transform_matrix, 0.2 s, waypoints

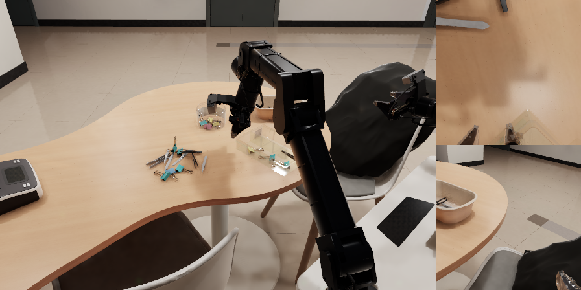R 248 -315 132, 99 -9 -13, -8 -99 6, 88. L 475 121 80, 20 18 -96, 70 -72 2, 19. Camera -119 709 565, 63 -56 -53, -66 -75 0
right matrix: 0.136 -0.084 0.987 0.248 0.048 -0.995 -0.091 -0.315 0.990 0.060 -0.131 0.132; gripper: 0.088
left matrix: 0.687 0.698 0.202 0.475 0.675 -0.716 0.176 0.121 0.267 0.016 -0.963 0.080; gripper: 0.019

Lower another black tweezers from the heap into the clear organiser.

right matrix: 0.136 -0.084 0.987 0.248 0.048 -0.995 -0.091 -0.315 0.990 0.059 -0.131 0.132
left matrix: 0.585 0.774 0.242 0.497 0.757 -0.628 0.179 0.140 0.291 0.078 -0.954 0.078; gripper: 0.020
